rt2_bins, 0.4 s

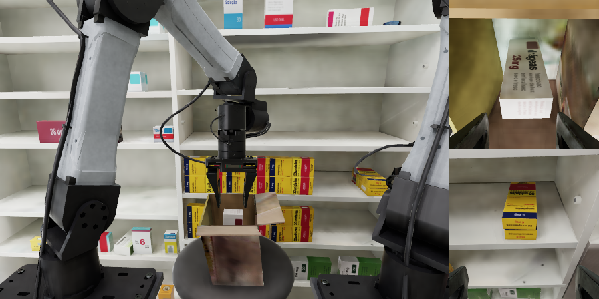R 301 -385 151, 95 0 -30, 0 -100 -1, 78. L 219 12 139, -19 0 -98, 1 -100 0, 51. Camera -278 -8 368, 97 6 -24, 6 -100 -1

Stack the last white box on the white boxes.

0 128 128 128 128 128 128 50 124 131 118 131 132 128 137
